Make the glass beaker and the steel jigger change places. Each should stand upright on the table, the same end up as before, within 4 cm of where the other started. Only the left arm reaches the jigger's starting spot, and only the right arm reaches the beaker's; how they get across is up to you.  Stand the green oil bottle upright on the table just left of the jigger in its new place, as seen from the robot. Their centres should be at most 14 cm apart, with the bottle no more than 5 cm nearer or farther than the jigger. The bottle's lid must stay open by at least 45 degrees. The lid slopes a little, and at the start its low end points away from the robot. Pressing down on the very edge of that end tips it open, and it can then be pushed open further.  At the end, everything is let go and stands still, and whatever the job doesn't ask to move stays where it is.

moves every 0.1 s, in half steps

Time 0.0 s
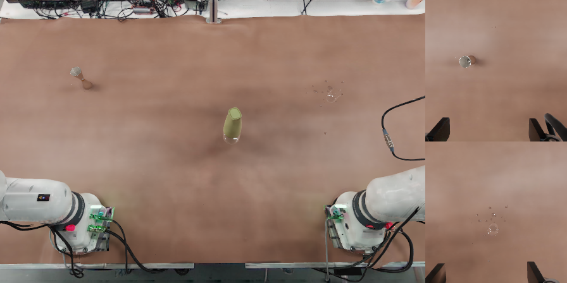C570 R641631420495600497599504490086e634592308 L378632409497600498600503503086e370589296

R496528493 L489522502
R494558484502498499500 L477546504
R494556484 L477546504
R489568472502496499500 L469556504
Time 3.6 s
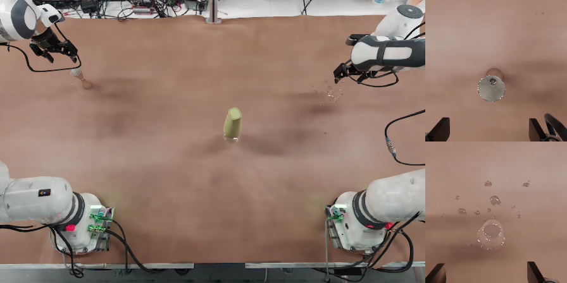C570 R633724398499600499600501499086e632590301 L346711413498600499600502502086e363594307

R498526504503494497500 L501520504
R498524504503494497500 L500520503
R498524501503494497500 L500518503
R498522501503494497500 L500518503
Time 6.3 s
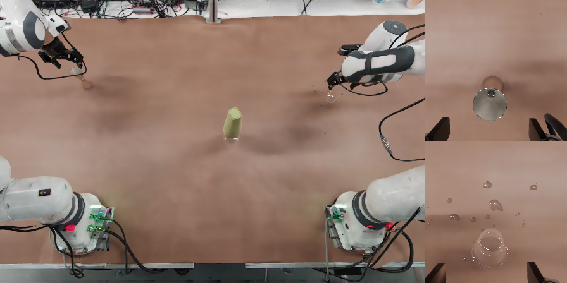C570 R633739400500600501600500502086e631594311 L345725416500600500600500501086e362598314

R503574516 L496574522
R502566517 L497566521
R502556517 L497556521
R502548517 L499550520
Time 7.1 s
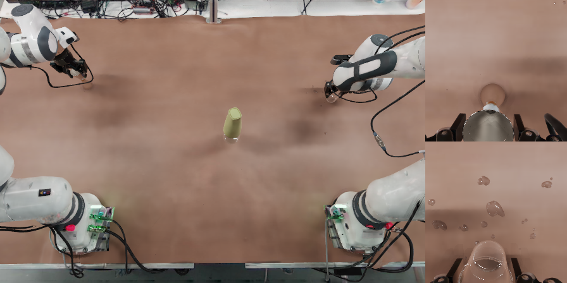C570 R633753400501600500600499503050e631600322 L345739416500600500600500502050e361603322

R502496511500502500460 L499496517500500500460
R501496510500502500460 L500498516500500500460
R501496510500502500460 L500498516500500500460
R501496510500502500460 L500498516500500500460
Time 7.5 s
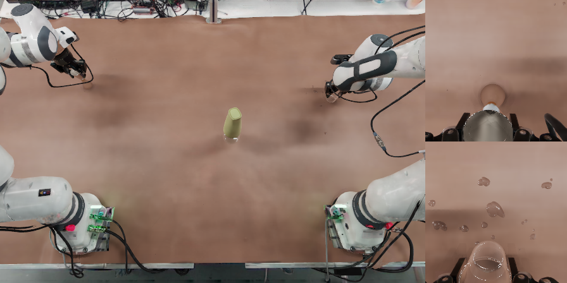C570 R633753401501600500600499503047e631600322 L345739417500600500600500502045e361603322

R501496510 L500498516
R501496510 L500498516
R501498507 L501498513
R501500504 L501500510
R501476502 L501476504
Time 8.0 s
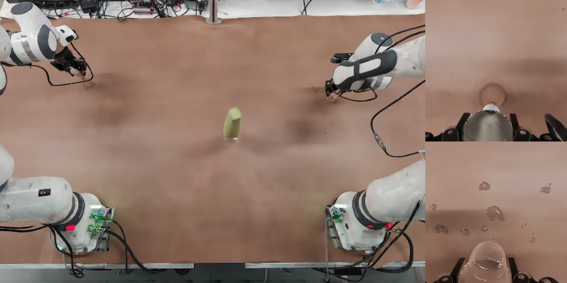C570 R633752402501600501600499503047e631600322 L344738419500600501600500502045e361603323

R502450499 L503450500
R500426497 L502426496
R501404492 L502406490
R501416486 L504420483
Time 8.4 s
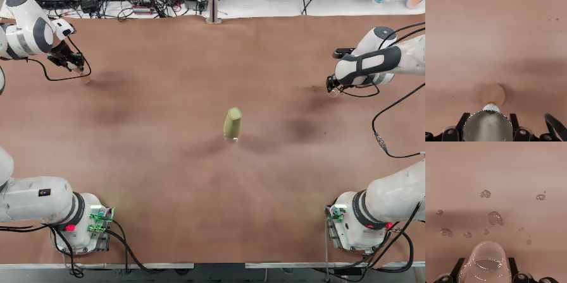C570 R633746404500600501600499503047e631599319 L344731421500600502600500501045e361602321

R501436480 L504442480
R501462477 L503468479
R502480475 L501484477
R503488473 L501490477
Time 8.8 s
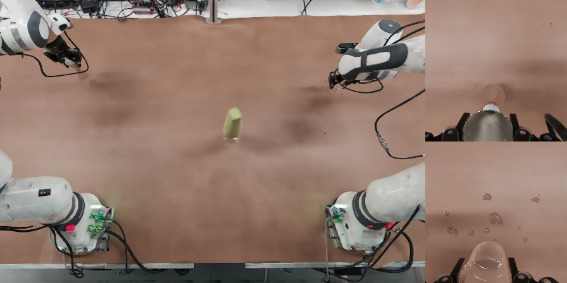C570 R633741405500600502600500503047e631596316 L344727421500600502600500501045e362600319

R502488475 L501490477
R503488476 L501490477
R503486476 L501490477
R503486476 L501490480
R503486476 L501490483
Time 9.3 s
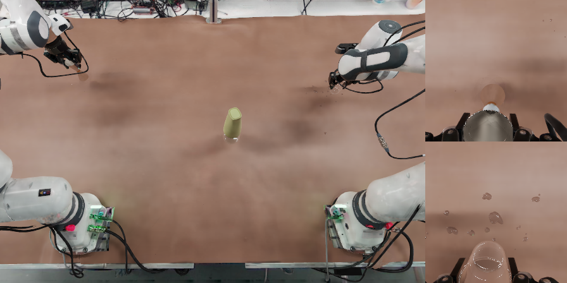C570 R633741405500600502600500503047e631596316 L345726420501600500600499501045e362600318

R503486476 L499492487
R503486476 L499494490
R503486479 L499498493
R502486485 L499500493
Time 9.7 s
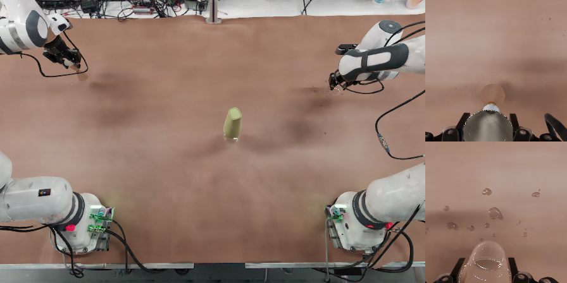C570 R633740403500600500600500503047e631596315 L345725419501600500600499501045e362599317

R502488490 L498500494
R502492493 L498500494
R503496495 L499500496
R502498496 L499500496
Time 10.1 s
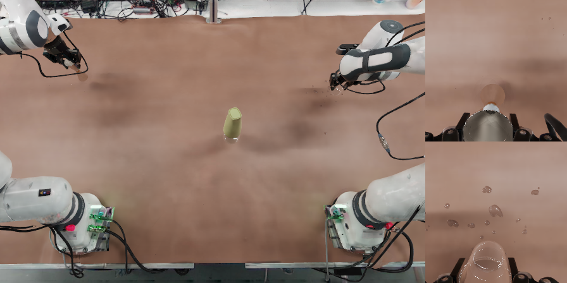C570 R633740402500600500600500503047e631595313 L345726419501600500600499501045e362599317

R502498496 L499500496
R503498497 L499500496
R502496499 L499500496
R502496499 L499500496
R502496499 L499500496
R502496499
R502496499
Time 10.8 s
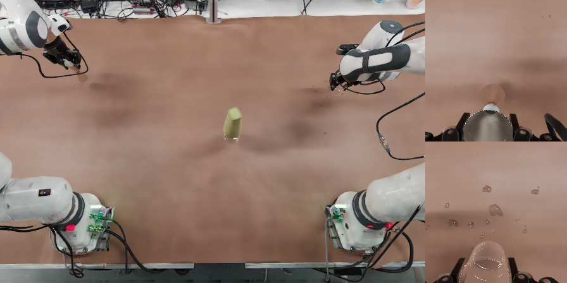C570 R633740402500600500600500503047e631595313 L345726418501600500600499501045e362599317

hold
hold
hold
hold
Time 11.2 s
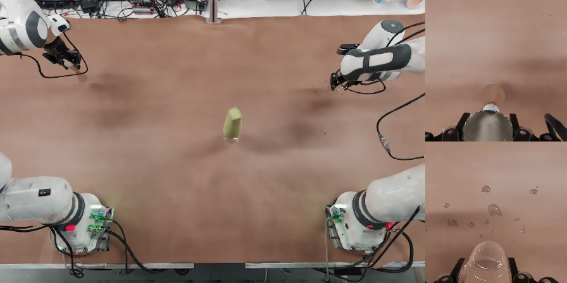C570 R633739402500600500600500502047e631595313 L345726418500600500600500501045e362599317

hold
hold
hold
hold
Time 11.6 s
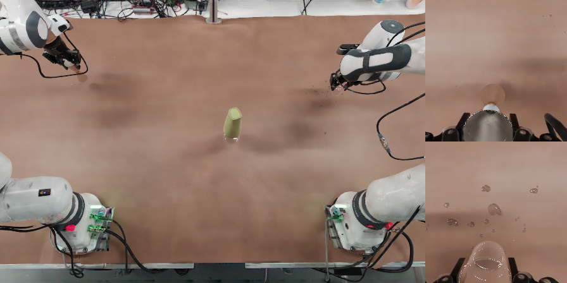C570 R633739402500600500600500502047e631595313 L345726418500600500600500501045e362599317

hold
R477502499 L527500497
R454502496 L556500491
R431502494 L582500484
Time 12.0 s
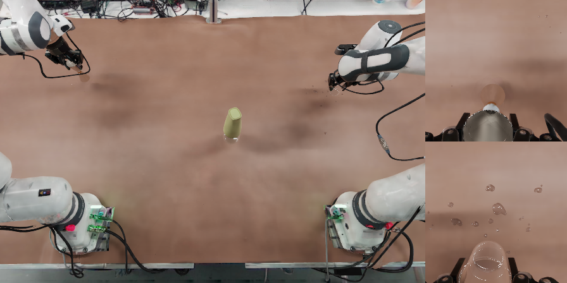C570 R630739401501600500600499501047e630595313 L349726418500600500600500502045e363599316

R417500493 L596498479
R411500493 L599498476
R435498496 L571496480
R437498495 L566498481
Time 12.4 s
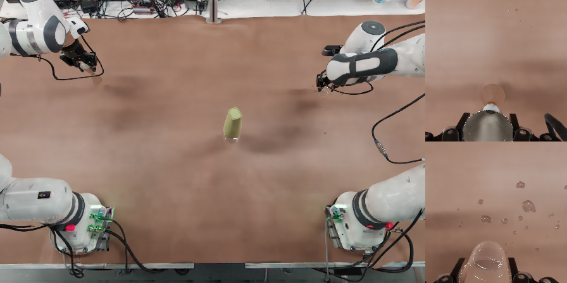C570 R618739400501600500600499502047e627595313 L363726415500600500600500501045e366597314

R437498495 L568498480
R425500494 L581498480
R439500495 L563498484
R435500496 L568498483
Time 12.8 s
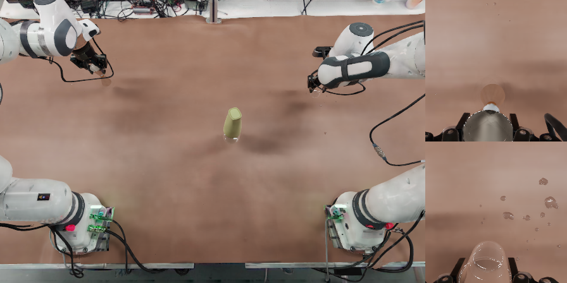C570 R608739399501600500600499501047e625595312 L374726413500600500600500502045e369596312

R432500499 L570498483
R422500499 L582498481
R436500503 L565498486
R432500504 L569498484
